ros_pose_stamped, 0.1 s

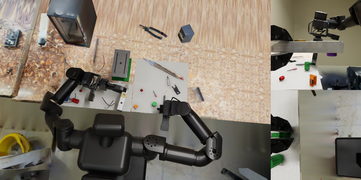R 266 -307 25, 15 -1 -99, 2 100 0, 13. L 337 -33 151, -15 -99 -7, -3 7 -100, 26. Camera -20 -146 1445, 28 3 -96, 13 -99 0
right_pose: {position: {x: 0.2656, y: -0.3068, z: 0.0245}, orientation: {x: 0.009, y: 0.997, z: -0.003, w: 0.078}}
right_gripper: {position: 0.0130}
left_pose: {position: {x: 0.3366, y: -0.0326, z: 0.1509}, orientation: {x: -0.043, y: -0.730, z: 0.679, w: 0.066}}
left_gripper: {position: 0.0260}

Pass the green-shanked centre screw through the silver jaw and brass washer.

right_pose: {position: {x: 0.2641, y: -0.3064, z: 0.0297}, orientation: {x: 0.009, y: 0.997, z: -0.003, w: 0.077}}
right_gripper: {position: 0.0000}
left_pose: {position: {x: 0.3366, y: -0.0326, z: 0.1510}, orientation: {x: -0.043, y: -0.730, z: 0.679, w: 0.066}}
left_gripper: {position: 0.0000}
